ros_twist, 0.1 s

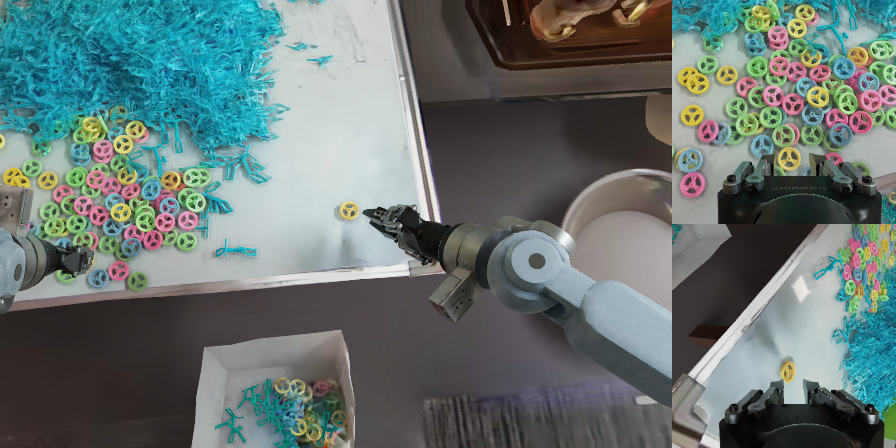R 532 -57 45, 54 53 -65, 46 46 76, 21. L 526 366 41, 33 -10 -94, -27 -96 1, 37. Camera 134 39 1158, 33 -4 -94, -11 -99 0

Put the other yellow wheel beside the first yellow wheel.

right_twist: {linear: {x: 0.000, y: 0.000, z: 0.000}, angular: {x: 0.00, y: 0.00, z: 0.00}}
right_gripper: {position: 0.022}
left_twist: {linear: {x: 0.000, y: -0.011, z: -0.002}, angular: {x: 0.00, y: 0.00, z: 0.00}}
left_gripper: {position: 0.036}
